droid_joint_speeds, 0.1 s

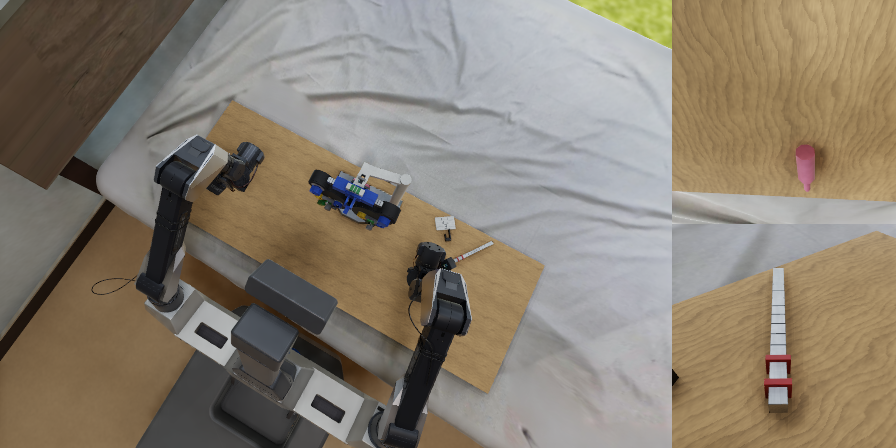R joints 14 134 -55 -39 -35 37, 444 -306 38, 56 -40 -73, -57 -82 1, 31. L joints 1 122 -60 11 43 87, 333 449 98, -1 69 -72, -100 -5 -3, 30. Camera 148 -81 1229, 20 11 -97, 49 -87 0

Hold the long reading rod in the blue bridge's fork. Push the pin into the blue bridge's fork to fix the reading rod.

[0.02, 0.05, -0.10, 0.16, -0.11, 0.02, 0.68, 0.06, 0.10, -0.06, 0.04, 0.00, -0.05, 0.69]
